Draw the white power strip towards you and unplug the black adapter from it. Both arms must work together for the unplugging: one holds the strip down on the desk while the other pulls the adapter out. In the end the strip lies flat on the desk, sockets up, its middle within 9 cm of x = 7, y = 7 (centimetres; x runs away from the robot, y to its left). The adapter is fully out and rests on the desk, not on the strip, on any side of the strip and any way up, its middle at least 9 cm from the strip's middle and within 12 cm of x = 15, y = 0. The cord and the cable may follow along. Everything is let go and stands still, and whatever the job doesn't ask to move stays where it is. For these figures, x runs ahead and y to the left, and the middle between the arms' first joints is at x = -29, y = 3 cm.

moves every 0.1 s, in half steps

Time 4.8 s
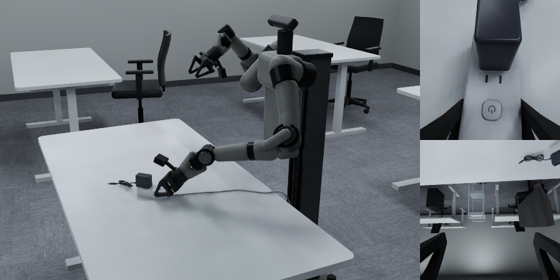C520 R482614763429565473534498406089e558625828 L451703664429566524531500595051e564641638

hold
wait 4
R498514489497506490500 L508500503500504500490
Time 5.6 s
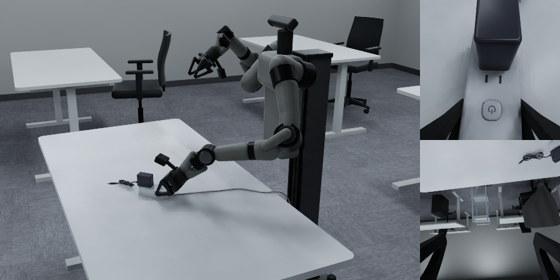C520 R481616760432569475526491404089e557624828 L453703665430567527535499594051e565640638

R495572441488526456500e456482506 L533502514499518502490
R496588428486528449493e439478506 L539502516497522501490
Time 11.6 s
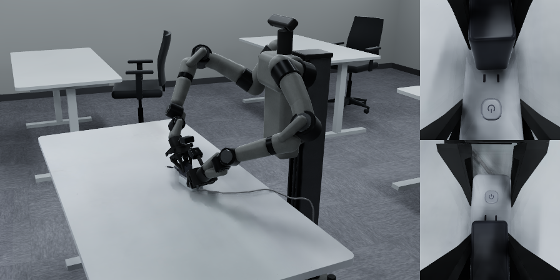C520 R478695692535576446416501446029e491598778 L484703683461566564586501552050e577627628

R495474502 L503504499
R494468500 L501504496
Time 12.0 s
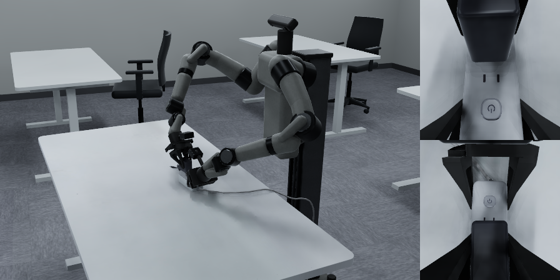C520 R477689692534577445415500447029e491594779 L484703683461566564586501552050e577627628

R495476502 L501504498
R503492503 L501504496
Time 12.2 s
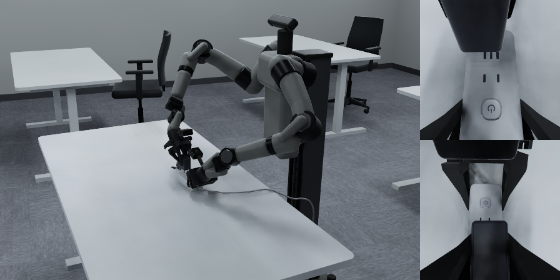C520 R476687692533577445415499447029e492593780 L484703683461566564586501552050e577627628

R505502504 L501504498
R505502504 L501504498
R505502504 L501504498
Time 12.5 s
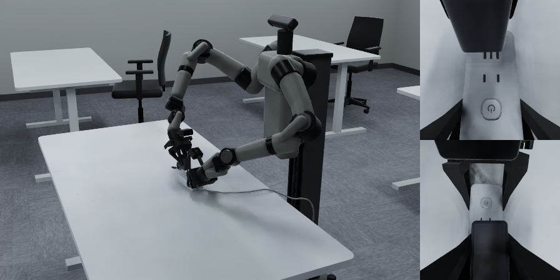C520 R476687692533577445415499447029e492593780 L484703683461566564586501552050e577627628

R505502504 L501504496
R503500503 L501504498
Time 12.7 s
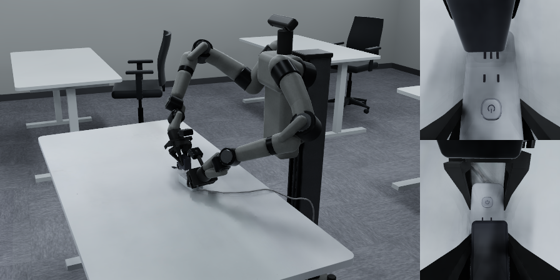C520 R477687692534577445415500447029e492593780 L484703683461566564586501552050e577627628

L501504498
L501504498
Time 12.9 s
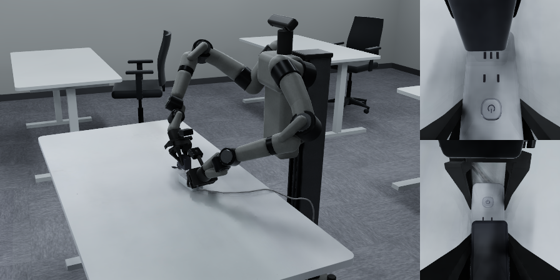C520 R477687692534577446415500447029e492593780 L484703683461566564586501552050e577627628

L501504498
L501504496
R488502509498508499490 L501502498
R478504515496518499490 L501500498
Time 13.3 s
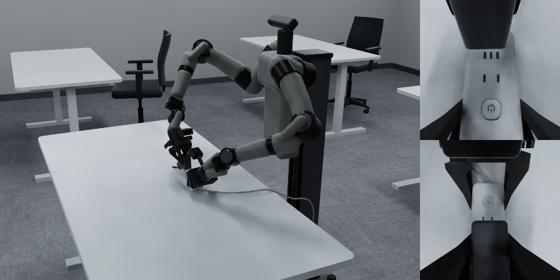C520 R476687693533576444414500449029e492593781 L484703683461566564586501552050e577627628

R451506529494538498490 L501498498
R436512543494550500490 L501496498
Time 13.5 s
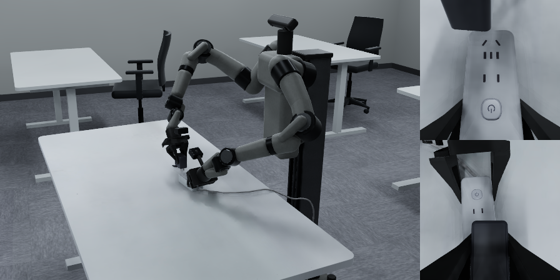C520 R471687696525575439408500462029e493594785 L484703683461566564586501552050e577627628

R432518548492556499490 L501494498
R433520546492554499490e509508529 L501492498
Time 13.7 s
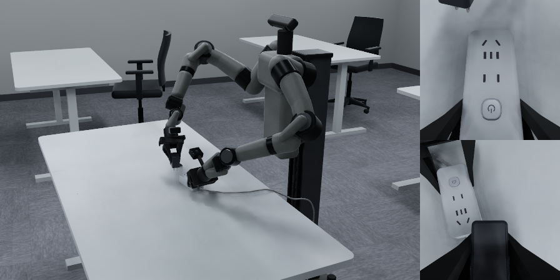C520 R464689701513573433402500480029e494595789 L484703683461566564586501551050e577626628

R444528539492548497490e502508511 L499494497
R453530530494542500490 L496494499
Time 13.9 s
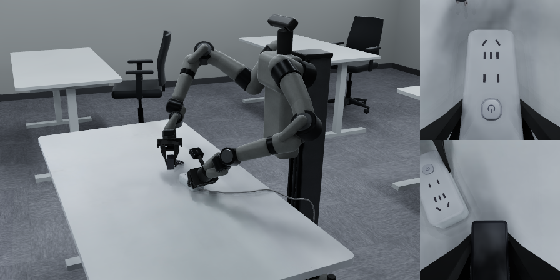C520 R460693705506573431400502493029e494596791 L485703683461566564586500551050e578626628

R466524513493528502490 L496494499
R476530515496518501490 L496494499
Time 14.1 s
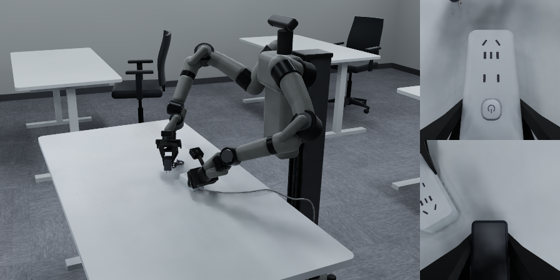C520 R457695706498570429400501504029e494598791 L485703683461566564586500551050e578626628

R483530513497508501490e490506480 L494494498
R484524509e490498475 L496494499
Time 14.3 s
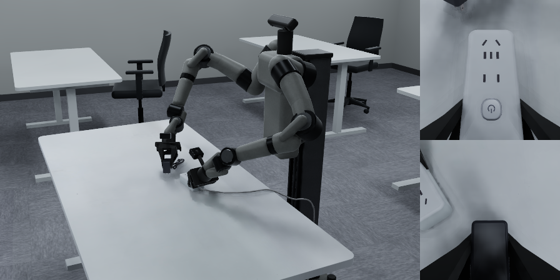C520 R456698707497570428400502506029e494600790 L485703683461566564586500552050e578626628

R491514501 L496494499
R489508500 L496496499
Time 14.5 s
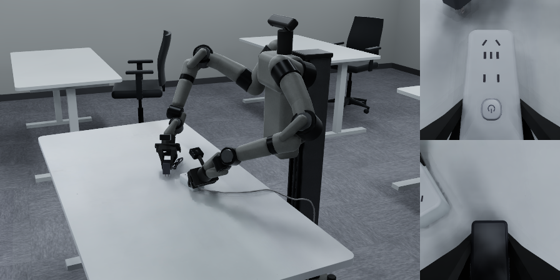C520 R456699707497570428400502506029e493600789 L485703683461566564586500552050e578626628

R491504501 L496498499
R491502501 L496496501
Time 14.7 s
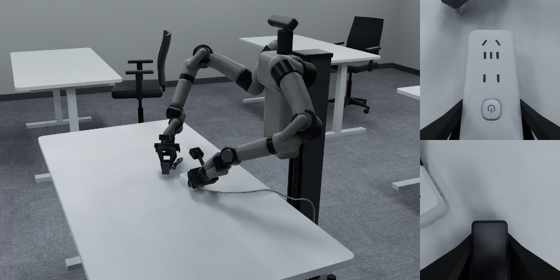C520 R455698707497570429400501506029e493600788 L485703683461566564586500552050e578626628

R496502501 L497498501
R496502501 L497498501
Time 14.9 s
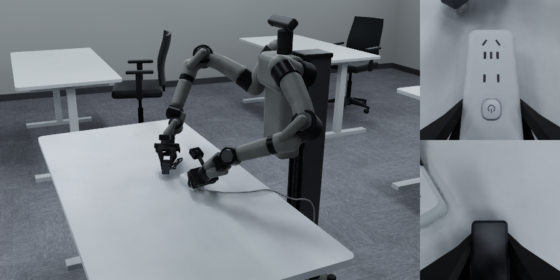C520 R455699707497570428400501506029e493600788 L485703683461566564586500552050e578626628

R495502502
R497502503
